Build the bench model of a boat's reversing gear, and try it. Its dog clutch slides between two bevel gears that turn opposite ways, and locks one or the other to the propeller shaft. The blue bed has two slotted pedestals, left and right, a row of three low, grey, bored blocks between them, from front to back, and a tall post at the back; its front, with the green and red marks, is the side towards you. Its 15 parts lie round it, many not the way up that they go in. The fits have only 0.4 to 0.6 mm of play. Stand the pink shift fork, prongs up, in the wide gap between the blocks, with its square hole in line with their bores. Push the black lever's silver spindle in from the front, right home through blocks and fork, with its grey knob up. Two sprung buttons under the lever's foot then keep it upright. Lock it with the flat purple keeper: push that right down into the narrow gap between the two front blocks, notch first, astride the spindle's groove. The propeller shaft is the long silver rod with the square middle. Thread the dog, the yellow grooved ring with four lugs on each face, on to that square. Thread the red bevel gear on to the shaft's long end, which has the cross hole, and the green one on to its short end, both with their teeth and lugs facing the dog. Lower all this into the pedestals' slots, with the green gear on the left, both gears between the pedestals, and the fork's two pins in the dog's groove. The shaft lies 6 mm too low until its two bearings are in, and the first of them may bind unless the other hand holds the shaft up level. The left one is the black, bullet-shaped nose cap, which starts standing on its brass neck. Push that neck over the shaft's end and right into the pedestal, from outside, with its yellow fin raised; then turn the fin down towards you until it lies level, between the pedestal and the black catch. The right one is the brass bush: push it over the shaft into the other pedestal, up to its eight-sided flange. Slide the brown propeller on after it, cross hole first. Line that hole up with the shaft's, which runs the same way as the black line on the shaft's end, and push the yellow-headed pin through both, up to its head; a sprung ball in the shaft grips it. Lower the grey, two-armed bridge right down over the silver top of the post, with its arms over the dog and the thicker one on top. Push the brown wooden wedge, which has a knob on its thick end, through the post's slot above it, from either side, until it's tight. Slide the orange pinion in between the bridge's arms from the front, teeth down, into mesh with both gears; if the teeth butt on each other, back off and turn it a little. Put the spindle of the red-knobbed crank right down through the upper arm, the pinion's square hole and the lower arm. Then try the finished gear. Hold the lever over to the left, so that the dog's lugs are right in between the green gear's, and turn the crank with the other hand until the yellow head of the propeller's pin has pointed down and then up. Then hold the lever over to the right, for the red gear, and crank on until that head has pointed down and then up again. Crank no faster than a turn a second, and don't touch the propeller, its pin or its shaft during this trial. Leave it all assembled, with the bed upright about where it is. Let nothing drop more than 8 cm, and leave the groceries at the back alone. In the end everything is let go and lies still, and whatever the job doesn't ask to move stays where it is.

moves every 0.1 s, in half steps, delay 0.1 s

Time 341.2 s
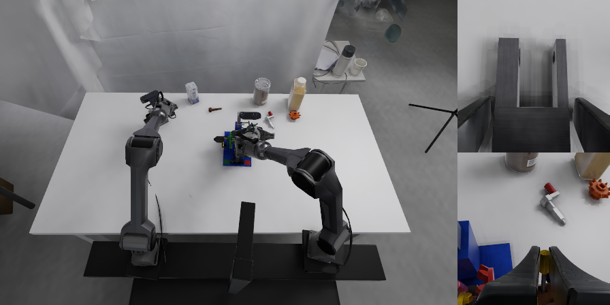C559 R535706404530563571595479478008 L423729438469584545581499558067

R501504511478498506493
R500506509478498504493
R502512508478498504493
R503514505481498502493
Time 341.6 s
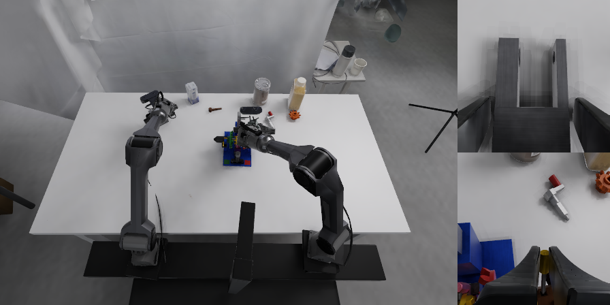C559 R534705405528570565596479481008 L423729438469584545581499558067

R503516503483500501493
R503514503488502499493
R503510501493502499493
R504508500
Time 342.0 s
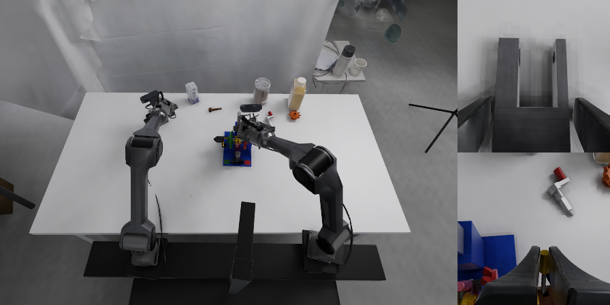C559 R534706406527575561596479484008 L423729438469584545581499558067

R504508500
R504508500
R504508500
R503504501
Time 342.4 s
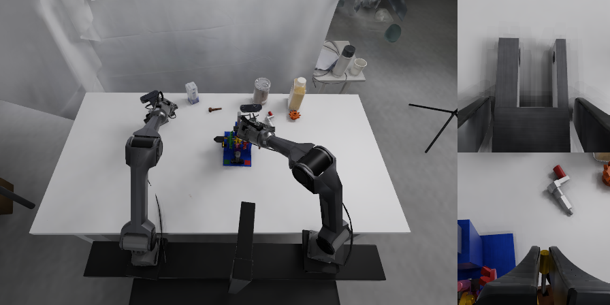C559 R534706406527575560596479484008 L423729438469584545581499558067

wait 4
R499502498
R497502495
R496506491
R496510486
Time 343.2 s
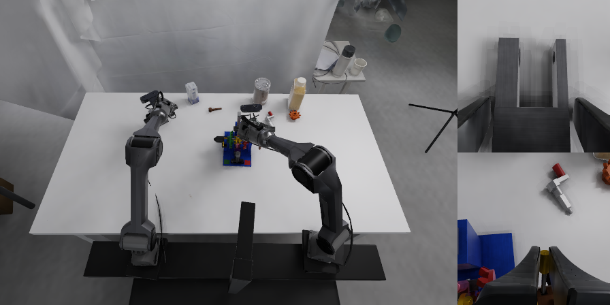C559 R535707406527576559596478483008 L423729438469584545581499558067

R499510487
R498510486
R498510486
R498510486
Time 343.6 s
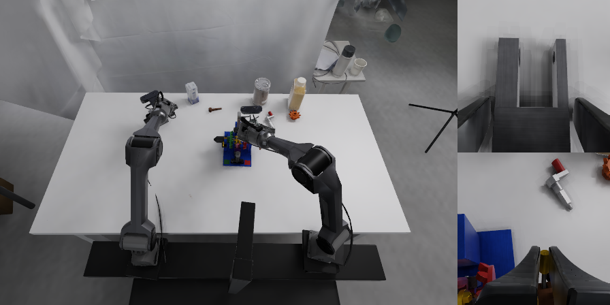C559 R535708405528576559596479482008 L423729438469584545581499558067

R499512483
R500514480
R501512482
R500516480
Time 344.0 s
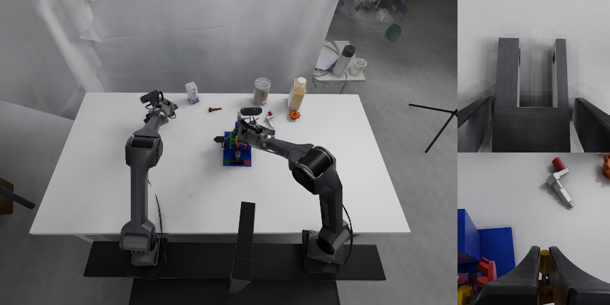C559 R535709404527575560596479482008 L423729438469584545581499558067

R501520478
R501526473493500499493
R501530473490500498493
R500500500500500500493
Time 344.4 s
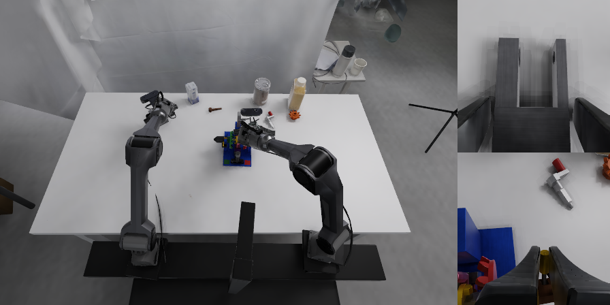C559 R535709404527575561596480482008 L423729438469584545581499558067

R500500500
R498504496
R497504495
R498504496
R496506491498500501507
R494510487
R497514484
R497518479
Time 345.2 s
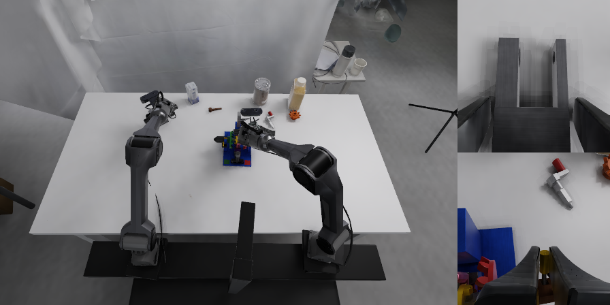C559 R535709404527575561596480482008 L423729438469584545581499558067

R495518480
R496522478
R496522478495498498500
R498520481
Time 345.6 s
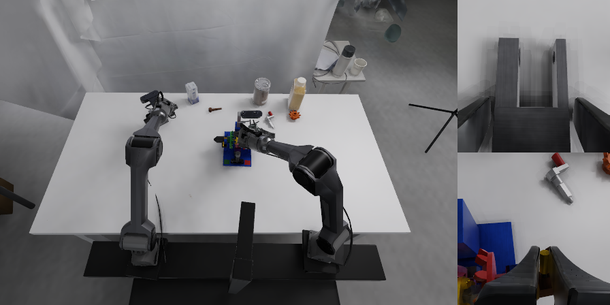C559 R535710402527575561596480482008 L423729438469584545581499558067

R497522479494500501500
R498526477491502500500
R499530474489502501500
R500534471489502501500
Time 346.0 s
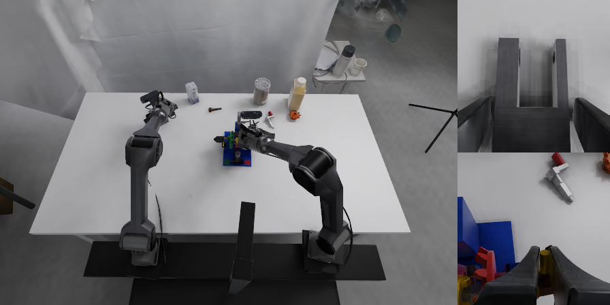C559 R535710402528574561596479482008 L423729438469584545581499558067

R499536470488502499500
R500538467487502500500
R501542464487504500500
R501544464487504500500
R500546462484504499500
R501548460484504499500
R500500500500500500500
hold
R500506496
R500506496
R500506496498500501490 L500500500500500500460
